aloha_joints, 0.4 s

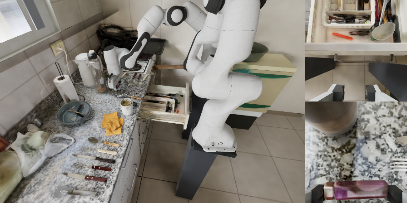R joints 12 55 17 -83 -18 133 77, 635 4 40, -4 0 -100, 6 -100 0, 76. L joints -84 21 6 -154 54 173 -91, 37 -58 23, 14 1 -99, 6 -100 0, 26. Camera 169 837 694, 17 -73 -67, -97 -23 0
[-1.464, 0.372, 0.102, -2.680, 0.943, 3.018, -1.581, 0.34, 0.213, 0.952, 0.295, -1.457, -0.317, 2.327, 1.342, 0.98]

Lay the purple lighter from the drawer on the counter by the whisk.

[-1.573, 0.524, 0.225, -2.599, 1.088, 3.111, -1.739, 0.34, 0.219, 0.987, 0.289, -1.431, -0.322, 2.340, 1.339, 0.92]
